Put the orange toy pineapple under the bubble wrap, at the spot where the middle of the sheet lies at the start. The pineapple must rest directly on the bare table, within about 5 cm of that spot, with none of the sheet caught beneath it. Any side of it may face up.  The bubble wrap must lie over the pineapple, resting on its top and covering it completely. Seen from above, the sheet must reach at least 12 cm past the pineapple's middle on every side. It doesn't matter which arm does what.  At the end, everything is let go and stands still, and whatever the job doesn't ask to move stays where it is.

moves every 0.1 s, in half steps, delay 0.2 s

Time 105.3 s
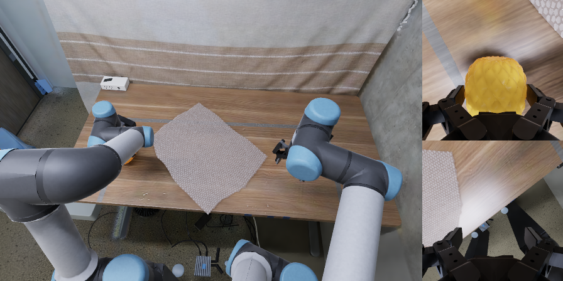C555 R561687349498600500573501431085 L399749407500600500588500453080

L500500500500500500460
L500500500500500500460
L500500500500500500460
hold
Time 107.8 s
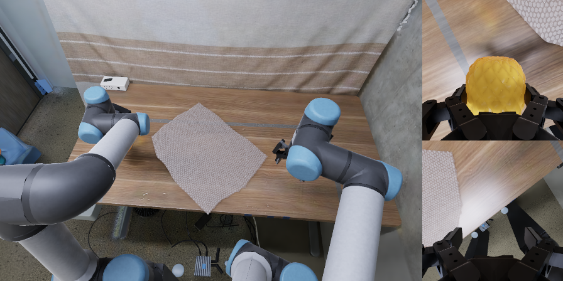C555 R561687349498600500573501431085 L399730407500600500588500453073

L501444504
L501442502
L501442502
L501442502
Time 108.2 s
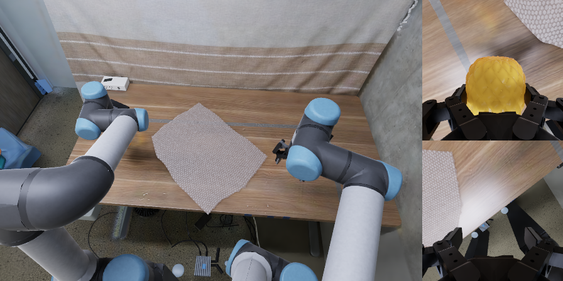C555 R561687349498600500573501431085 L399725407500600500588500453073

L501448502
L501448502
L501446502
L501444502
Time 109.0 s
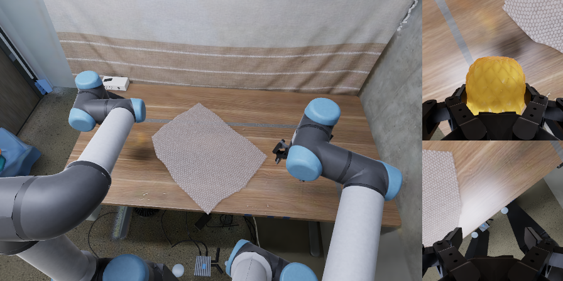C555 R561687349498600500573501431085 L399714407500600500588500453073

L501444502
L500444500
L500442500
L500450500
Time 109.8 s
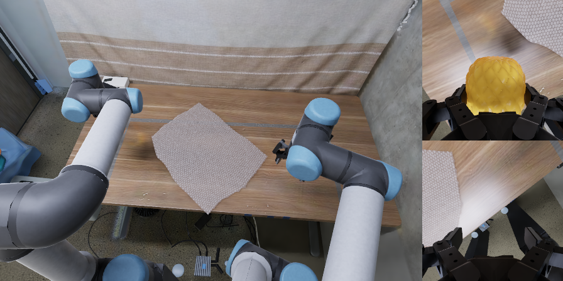C555 R561687349498600500573501431085 L399703407500600500588500453073

L501488502
L500490500
L500492500
L502494499
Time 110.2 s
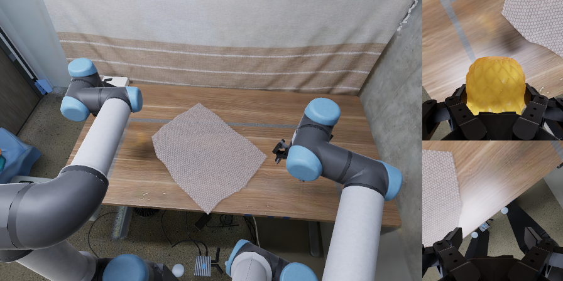C555 R561687349498600500573501431085 L399702408500600500588500453073

hold
hold
hold
hold
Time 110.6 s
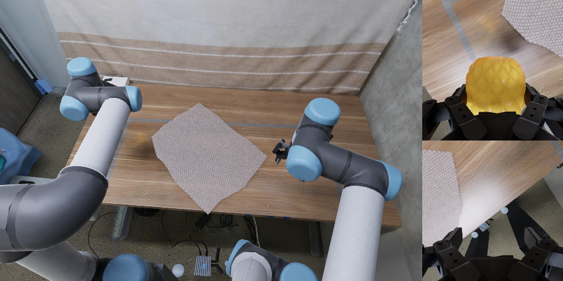C555 R561687349498600500573501431085 L399701407500600500588500453073

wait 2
R496502508500496500500
R485506533500484500500
R463516571500466500500
R430528617502444499500
R387548661502422499500
R332574692502404499500
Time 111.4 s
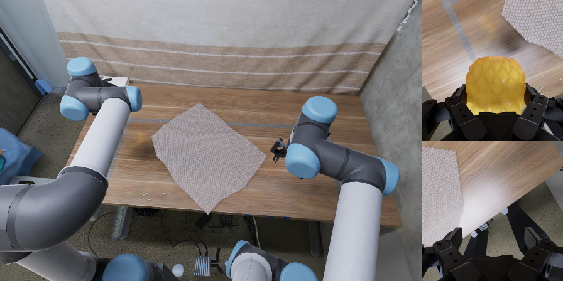C555 R559688352498600499576501436085 L399701407500600500588500453073

R353566657502420499500
R302592663502410499500
R344572615502434499500
R288602619502420499500
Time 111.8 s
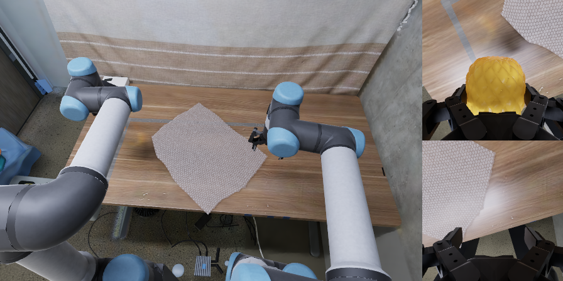C555 R544695372498600499594501465085 L399701407500600500588500453073

R331582586502440499500
R269618585502422499500
R318594561502440499500
R257630552502424499500
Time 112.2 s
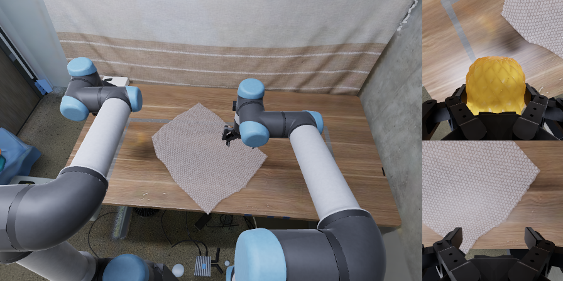C555 R522706386499600498600501494085 L399701407500600500588500453073

R310602534502442499500
R259634517502430499500
R315604507502448499500
R277630487502438499500
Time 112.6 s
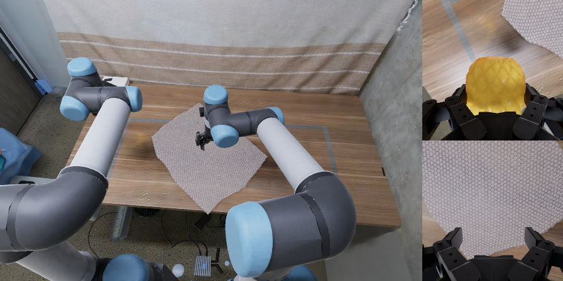C555 R497719392499600498597501522085 L399701407500600500588500453073

R266642467502436499500
R311616468502448499500
R323612459502450499500
R365588463502462499500
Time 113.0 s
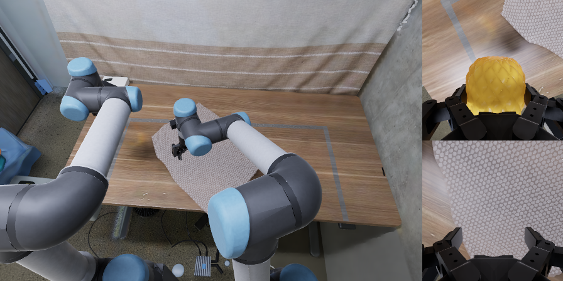C555 R472734391500600499589501546085 L399701407500600500588500453073

R407562473503474501500
R440540482503484501500
R467522491503490501500
R482510498
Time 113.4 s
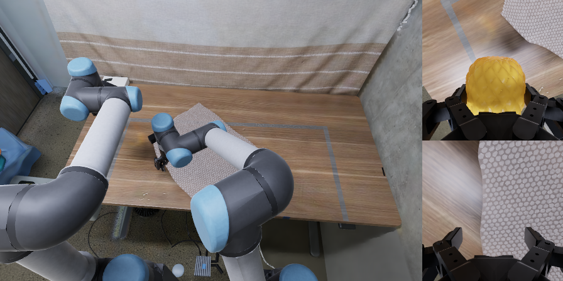C555 R454746387500600499580500560085 L399701407500600500588500453073

R489504500
R494502502
R496500501
hold
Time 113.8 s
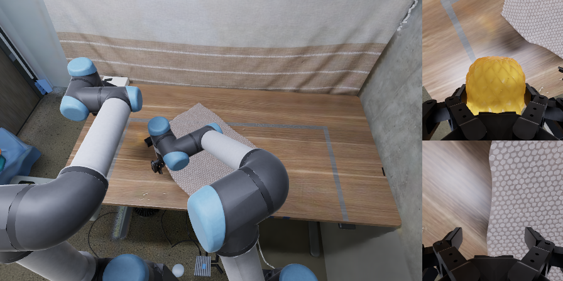C555 R452748386500600500578500563085 L399701407500600500588500453073

hold
hold
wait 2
R500512500498502501462
R499524498498502501462
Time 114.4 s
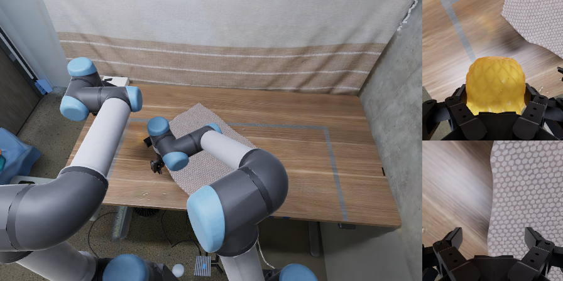C555 R451748386500600500578500563085 L399701407500600500588500453073

R497532497498502501462
R499540496
R499546496499500498471
R501546497499500498486
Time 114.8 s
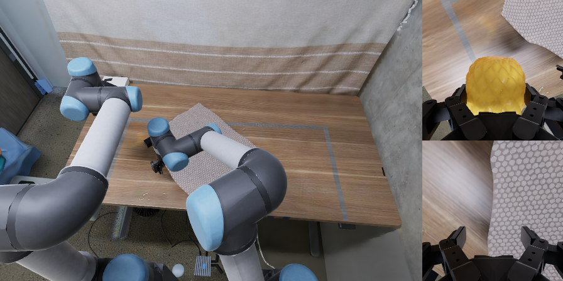C555 R451750386500600500578500563068 L399701407500600500588500453073

R501542497
R501534497
R500524496
R500516496
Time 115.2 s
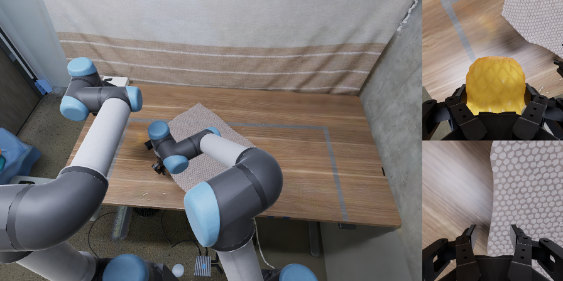C555 R451754386500600500578500563046 L399701407500600500588500453073

R502510495
R502508495
R503506497
R501504497
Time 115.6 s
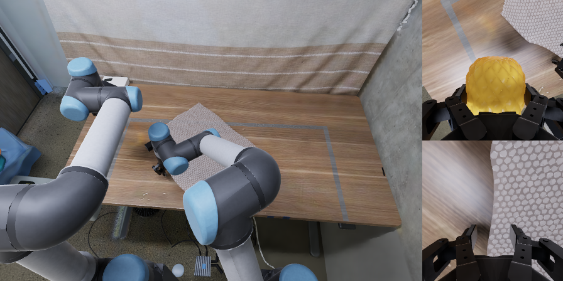C555 R451756386500600500578500563046 L399701407500600500588500453073

R501502497500500500460
R500500500500500500460
R500498500500500500460
hold
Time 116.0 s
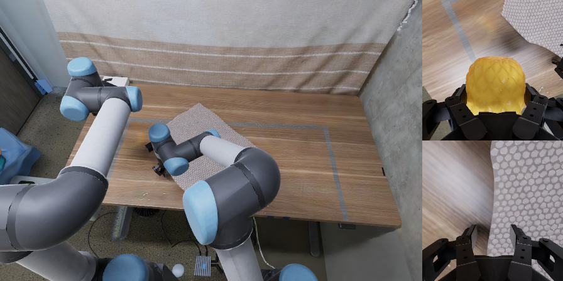C555 R451757386500600500578500563046 L399701407500600500588500453073

R498498501500500500463
R498498501500500500478
R498498501500500500492
R499498503501500502491
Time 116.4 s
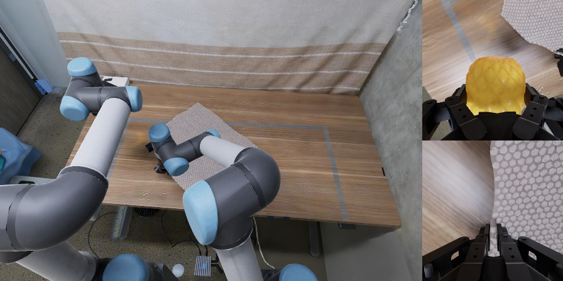C555 R451757386500600500578500563009 L399701407500600500588500453073

R501498502501500502491
hold
hold
hold
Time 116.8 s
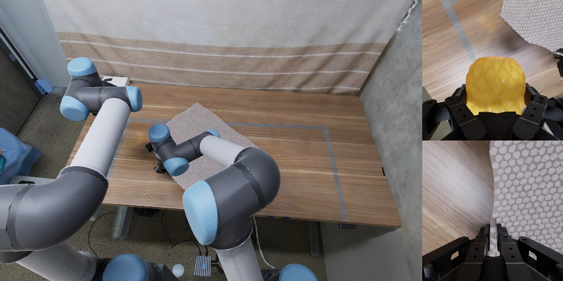C555 R451757386500600500578500563009 L399701407500600500588500453073

hold
R501486502
R500474500
R500470500
R500462500
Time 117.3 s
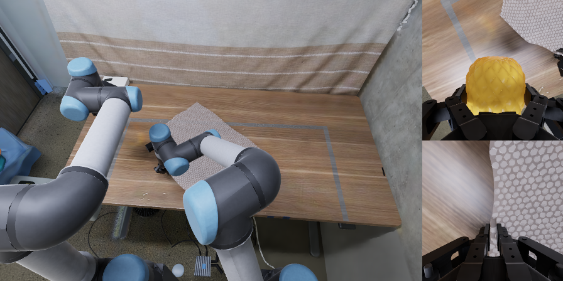C555 R451757386500600500578500563009 L399701407500600500588500453073

R500456500
R499452503
R499450503
R499448503
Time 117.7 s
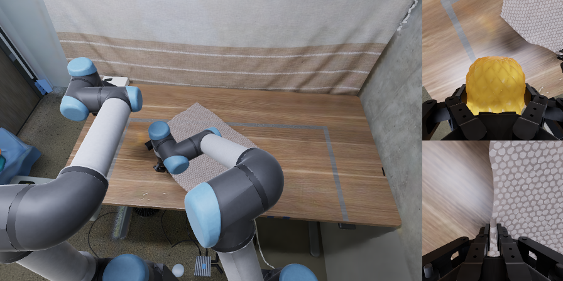C555 R451753386500600500578500563009 L399701407500600500588500453073

R499450503
R498448501
R498448501
R498448501
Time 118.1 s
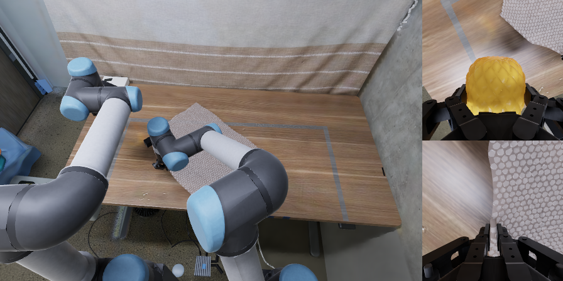C555 R451747386500600500578500563009 L399701407500600500588500453073

R498448501
R498446501
R498458501
R499470503
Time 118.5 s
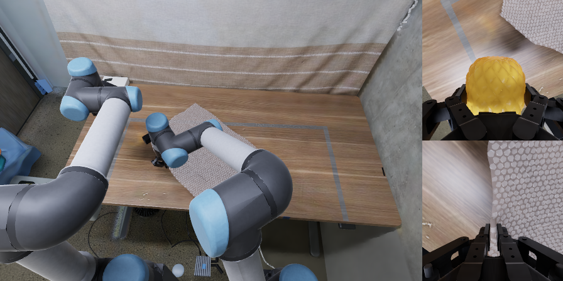C555 R451741386500600500578500563009 L399701407500600500588500453073

R498482501
R498490501
R498494501
R498494501
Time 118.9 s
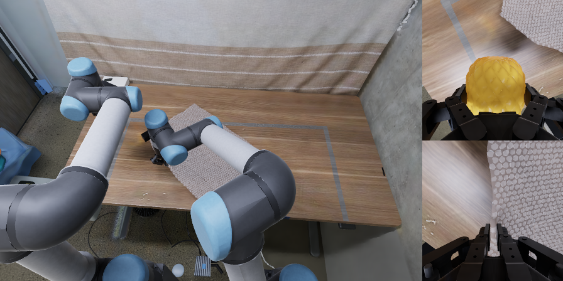C555 R451738386500600500578500563009 L399701407500600500588500453073

R499496503
hold
hold
hold
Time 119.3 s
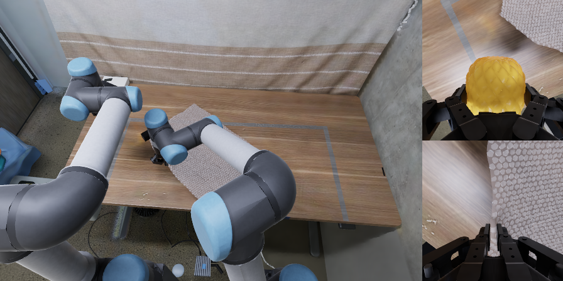C555 R451737386500600500578500563009 L399701407500600500588500453073

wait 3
R503496509
R515484539
R533462584
R561438635
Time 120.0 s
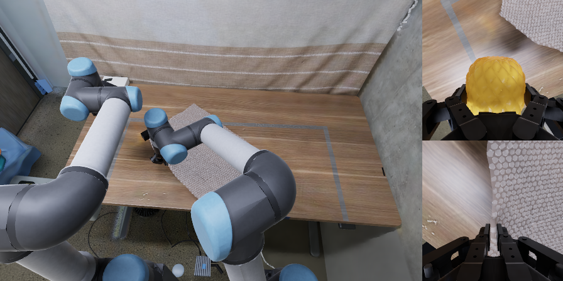C555 R451737386500600500578500563009 L399701407500600500588500453073

R593412683
R629388721
R612408680
R642394693
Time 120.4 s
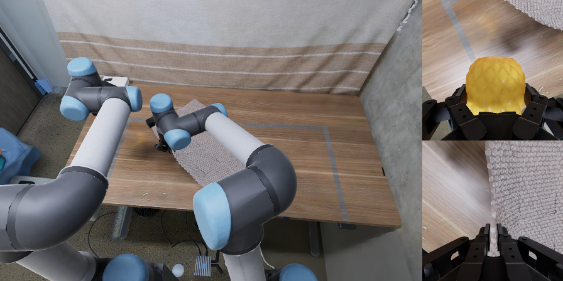C555 R457729400499600500578500563009 L399701407500600500588500453073

R671382697
R642406654
R675392661
R701384656
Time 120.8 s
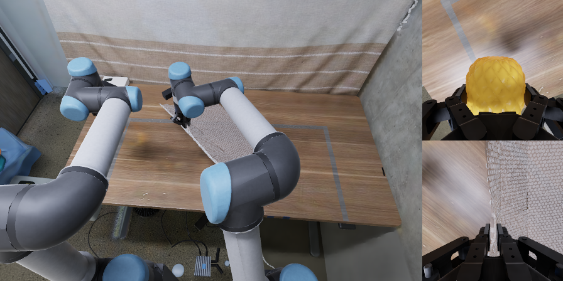C555 R473716424500600500578500563009 L399701407500600500588500453073

R664408620
R686400617
R694400603
R698400591
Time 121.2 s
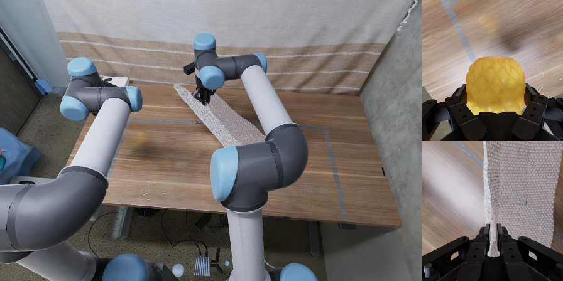C555 R494702443500600500578500563009 L399701407500600500588500453073

R683410575
R645432553
R597458532
R558480519
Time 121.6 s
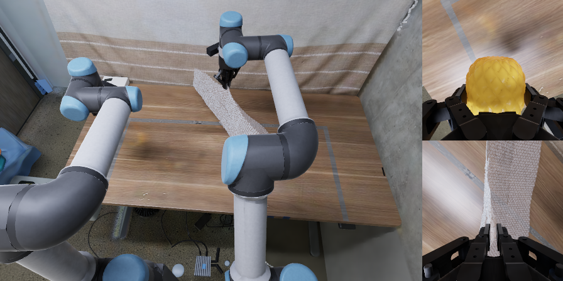C555 R516690454500600500578500563009 L399701407500600500588500453073

R531494510
R515502505
R508504504
R505506502
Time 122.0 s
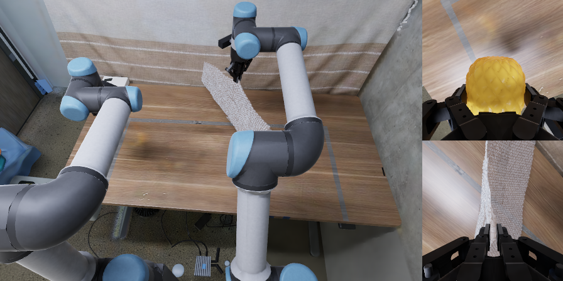C555 R525685457500600500578500563009 L399701407500600500588500453073

R503506501
R501506502
hold
hold
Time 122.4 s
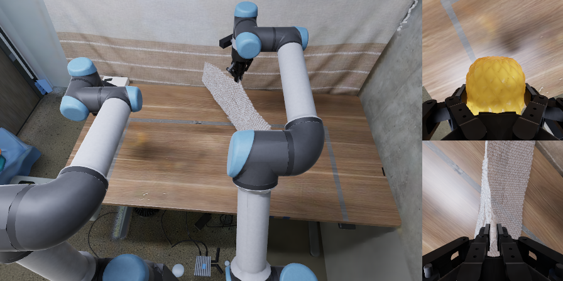C555 R526685457500600500578500563009 L399701407500600500588500453073

hold
hold
hold
hold
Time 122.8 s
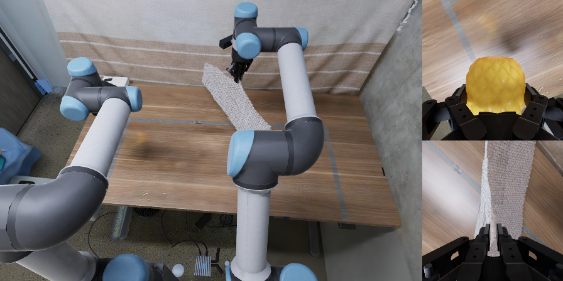C555 R526686457500600500578500563009 L399701407500600500588500453073

L517508511
L568530534
L645564564500504500490
L735604588500506500490
L709594574
L771620570498506501490
L708594544
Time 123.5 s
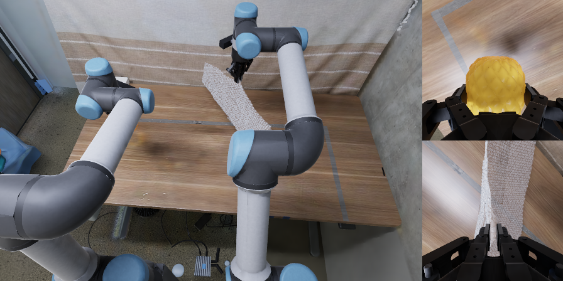C555 R526686457500600500578501563009 L413707414500600501588500452073

L766618532498506501490
L705592518
L754614502500506500490
L695588496
